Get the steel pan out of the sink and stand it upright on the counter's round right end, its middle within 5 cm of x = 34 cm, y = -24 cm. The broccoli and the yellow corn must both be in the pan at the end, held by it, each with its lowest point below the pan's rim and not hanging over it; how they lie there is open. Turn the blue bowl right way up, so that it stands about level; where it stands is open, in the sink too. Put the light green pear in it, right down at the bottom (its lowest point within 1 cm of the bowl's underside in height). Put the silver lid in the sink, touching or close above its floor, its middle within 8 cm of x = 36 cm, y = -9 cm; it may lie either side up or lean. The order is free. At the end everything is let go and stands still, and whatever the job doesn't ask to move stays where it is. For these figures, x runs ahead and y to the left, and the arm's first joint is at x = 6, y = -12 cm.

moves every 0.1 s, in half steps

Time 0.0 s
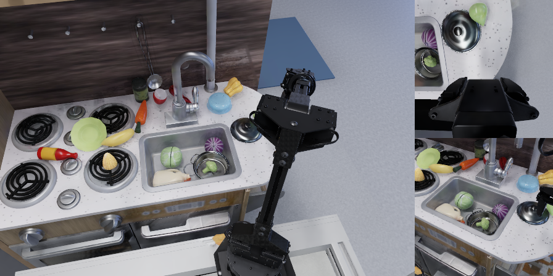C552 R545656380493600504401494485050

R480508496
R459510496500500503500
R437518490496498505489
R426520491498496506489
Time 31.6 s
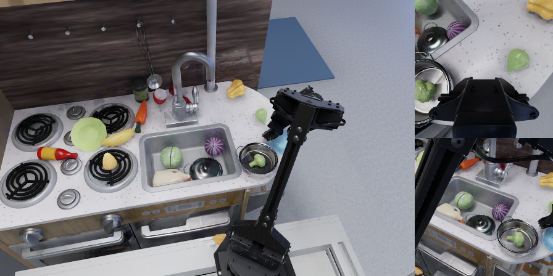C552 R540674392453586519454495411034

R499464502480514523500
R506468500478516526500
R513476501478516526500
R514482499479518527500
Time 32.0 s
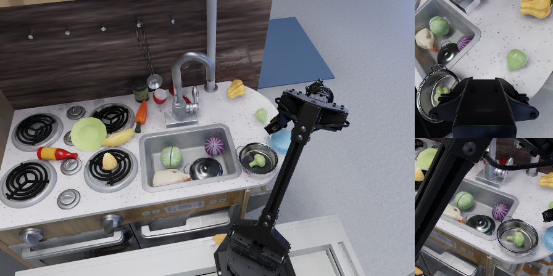C552 R541668391440580510449473418034

R514482502479518527500
R514480502478518528500
R513480503478518528500
R520486499479518527506
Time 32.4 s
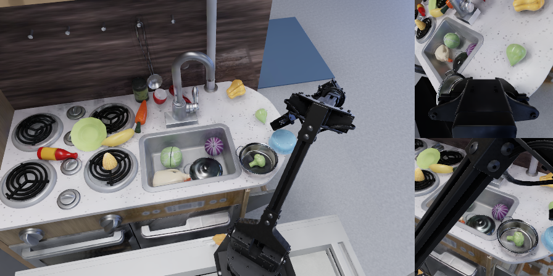C552 R544665391428569504448450430035

R524492497479518527506
R529496494479518530506
R533500492479518530500
R536502489478518528500
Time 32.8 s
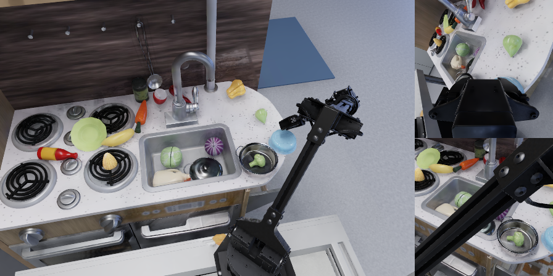C552 R550664389416555503453431445041

R538500490478518528500
R536500492479518530505
R536502492479520530505
R535502491478518528505
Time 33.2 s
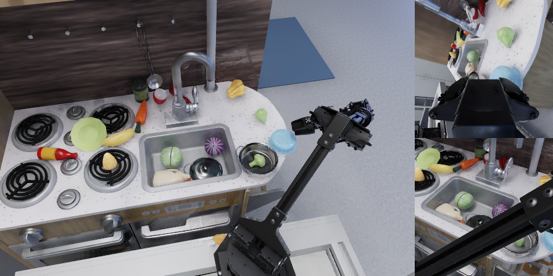C552 R556664387408538505463415462046

R536502489478518528500
R531506492479518530500
R528514492481518528500
R517528493478518528500
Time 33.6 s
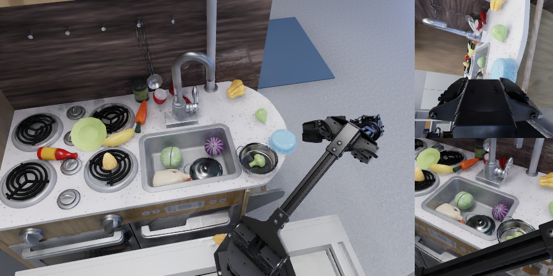C552 R562666385403522512476405480047

R510534495479516527500
R504526498487510518500
R503522500490510515500
R502518501490510515500
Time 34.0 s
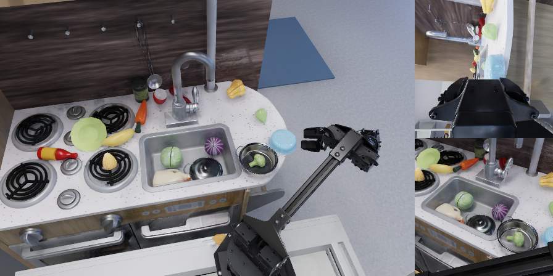C552 R563672384402512517487401491047

R500518500491508513500
R500516500492508512500
R502510501492506509500
R502510501492506509500
